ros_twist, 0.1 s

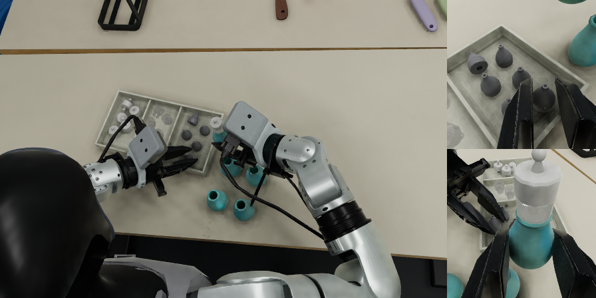R 284 -71 87, 41 84 -37, 90 -44 -1, 29. L 270 1 35, 43 -76 -49, -87 -50 0, 16. Camera -8 -203 742, 37 18 -91, 4 -98 -18

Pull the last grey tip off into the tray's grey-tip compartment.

right_twist: {linear: {x: 0.000, y: 0.000, z: 0.000}, angular: {x: 0.00, y: 0.00, z: 0.00}}
right_gripper: {position: 0.000}
left_twist: {linear: {x: -0.004, y: -0.003, z: -0.003}, angular: {x: 0.00, y: 0.00, z: 0.00}}
left_gripper: {position: 0.000}
